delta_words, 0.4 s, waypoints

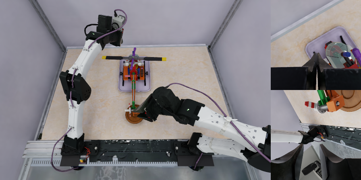R -4 653 247, -67 66 34, 53 74 -41, 34. L -100 627 695, 43 54 72, 86 1 -52, 0. Camera 855, -2 87 49, 100 2 0

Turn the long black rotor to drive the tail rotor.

R right 0 close 1 L left 5 down 37 tipnear 1 cw 1 tipleft 1
